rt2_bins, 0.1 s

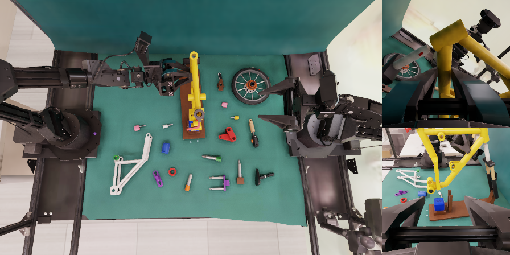R 38 -189 259, 7 98 -20, 100 -7 1, 61. L 131 8 265, 8 -100 0, -82 -6 57, 17. Camera -150 25 793, 22 -2 -97, 0 -100 2

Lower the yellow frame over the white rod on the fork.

0 128 128 128 128 128 128 0 128 128 128 128 128 128 255
